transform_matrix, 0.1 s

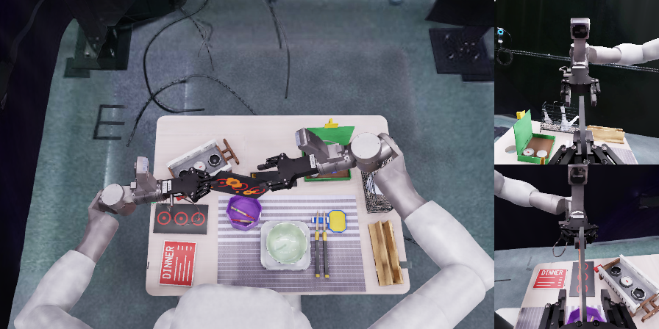R 404 -71 305, -11 92 -37, 99 5 -16, 44. L 395 52 293, 10 -97 20, -98 -6 16, 6. Camera 74 -17 1281, 35 -1 -94, -1 -100 1
right matrix: 0.130 0.986 -0.108 0.404 0.382 0.051 0.923 -0.071 0.915 -0.161 -0.370 0.305; gripper: 0.044
left matrix: 0.145 -0.985 0.096 0.395 0.214 -0.063 -0.975 0.052 0.966 0.162 0.202 0.293; gripper: 0.006

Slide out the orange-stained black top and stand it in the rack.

right matrix: 0.128 0.985 -0.115 0.401 0.391 0.057 0.919 -0.051 0.912 -0.163 -0.378 0.297; gripper: 0.030
left matrix: 0.144 -0.985 0.095 0.396 0.214 -0.063 -0.975 0.052 0.966 0.160 0.202 0.293; gripper: 0.000
